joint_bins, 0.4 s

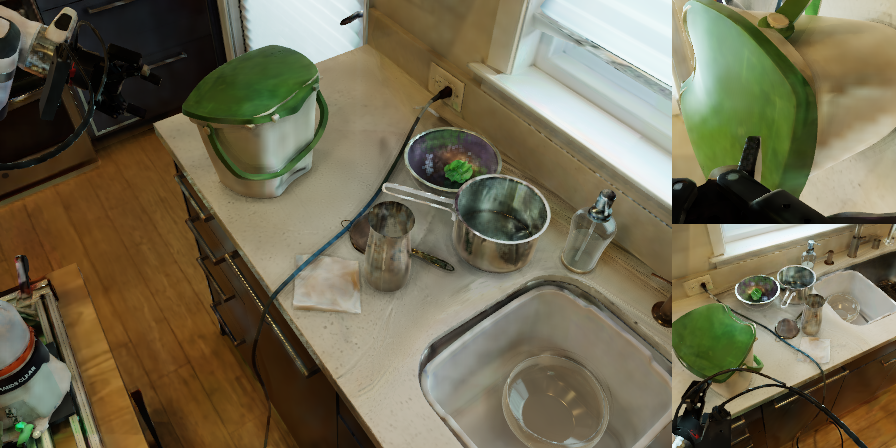R joints -7 -42 56 -146 -34 133 10, 400 252 220, 74 -43 -52, -43 29 -86, 85. Camera 236 -734 907, 33 58 -74, 87 -50 -1

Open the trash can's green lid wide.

119 130 139 132 120 130 131 255
